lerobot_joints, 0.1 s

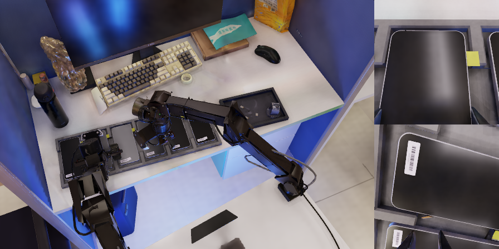R joints 39 141 131 -77 2 -53, 379 4 49, 3 0 -100, 100 6 3, 21. L joints -5 108 53 14 1 4, 462 231 16, 71 -14 -69, -20 -98 -1, 76. Camera -226 225 1209, 45 -24 -86, -48 -88 -1
{"right_j1.pos": 38.7, "right_j2.pos": 140.6, "right_j3.pos": 130.7, "right_j4.pos": -76.7, "right_j5.pos": 2.4, "right_j6.pos": -53.4, "right_grip.pos": 24, "left_j1.pos": -5.3, "left_j2.pos": 108.1, "left_j3.pos": 53.4, "left_j4.pos": 13.6, "left_j5.pos": 0.7, "left_j6.pos": 4.0, "left_grip.pos": 86}

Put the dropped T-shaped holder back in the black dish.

{"right_j1.pos": 39.0, "right_j2.pos": 140.9, "right_j3.pos": 129.4, "right_j4.pos": -75.2, "right_j5.pos": 2.9, "right_j6.pos": -62.6, "right_grip.pos": 25, "left_j1.pos": -5.3, "left_j2.pos": 108.1, "left_j3.pos": 53.4, "left_j4.pos": 13.6, "left_j5.pos": 0.7, "left_j6.pos": 4.0, "left_grip.pos": 70}
